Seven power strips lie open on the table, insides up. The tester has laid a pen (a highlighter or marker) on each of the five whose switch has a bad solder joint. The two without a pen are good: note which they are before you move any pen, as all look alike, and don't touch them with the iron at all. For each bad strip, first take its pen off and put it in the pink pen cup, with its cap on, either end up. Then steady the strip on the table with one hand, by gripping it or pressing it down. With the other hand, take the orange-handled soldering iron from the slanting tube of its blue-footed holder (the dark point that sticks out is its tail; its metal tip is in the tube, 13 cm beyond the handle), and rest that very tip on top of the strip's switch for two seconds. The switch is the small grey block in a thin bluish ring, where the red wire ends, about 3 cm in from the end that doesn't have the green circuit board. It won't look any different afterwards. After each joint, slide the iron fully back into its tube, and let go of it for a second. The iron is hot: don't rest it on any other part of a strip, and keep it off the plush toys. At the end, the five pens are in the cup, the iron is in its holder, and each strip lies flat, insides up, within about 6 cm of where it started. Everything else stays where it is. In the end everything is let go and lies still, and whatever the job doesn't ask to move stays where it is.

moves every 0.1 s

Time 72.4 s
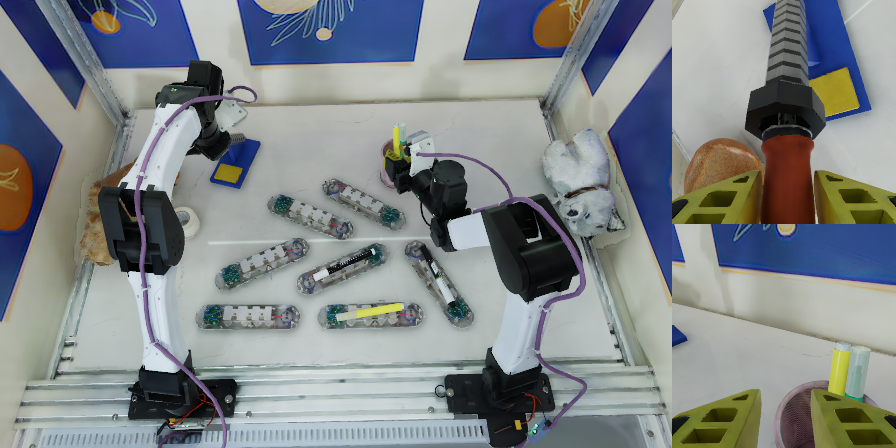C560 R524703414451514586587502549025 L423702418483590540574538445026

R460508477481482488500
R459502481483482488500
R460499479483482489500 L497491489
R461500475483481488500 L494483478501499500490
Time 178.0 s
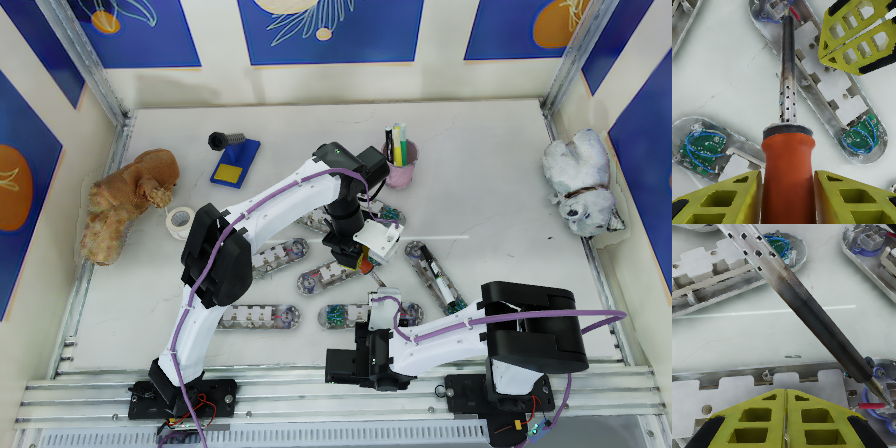C560 R516730332504561579600500496000 L506711349523593470444487418025

R502512493493500499500 L503504504
R502512493493500499500 L503502504
R502512494493500499500 L503501504
R502512493493500499500 L503501504
R502512493493500499500 L503501503
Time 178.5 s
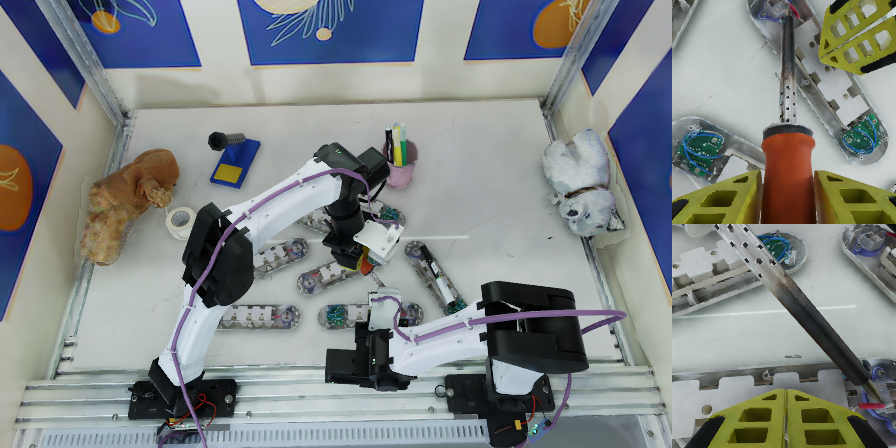C560 R516730332504561579600500496000 L506712349522593469444486418025

R502512493493500499500 L503501504
R502512493493500499500 L502501503
R502512493493500499500 L501501502
R502512493493500499500
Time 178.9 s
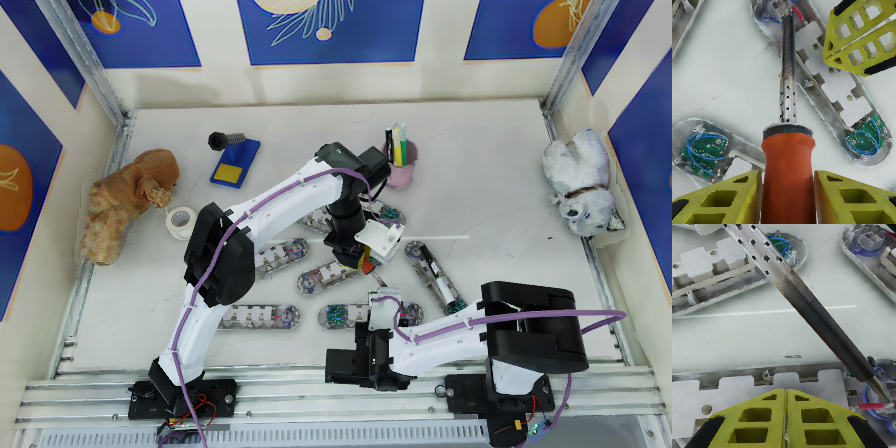C560 R516730332504561579600500496000 L507712350523592469444487418025

R502512493493500499500
R502512493493500499500
R502512493493500499500
R502512493493500499500
